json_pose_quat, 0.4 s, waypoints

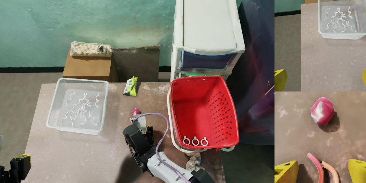R 407 -19 13, 69 8 -72, 13 -99 2, 62. L 250 350 284, 66 -5 -75, -7 -100 1, 94. Camera 153 -1 864, 46 -2 -89, -1 -100 1
{"right": {"position": [0.407, -0.019, 0.013], "rotation": [0.016, -0.925, -0.065, -0.374], "gripper": 0.062}, "left": {"position": [0.250, 0.350, 0.284], "rotation": [0.015, 0.935, -0.032, 0.354], "gripper": 0.094}}

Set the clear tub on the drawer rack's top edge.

{"right": {"position": [0.414, -0.013, 0.014], "rotation": [0.020, -0.920, -0.068, -0.386], "gripper": 0.063}, "left": {"rotation": [0.015, 0.934, -0.032, 0.354]}}
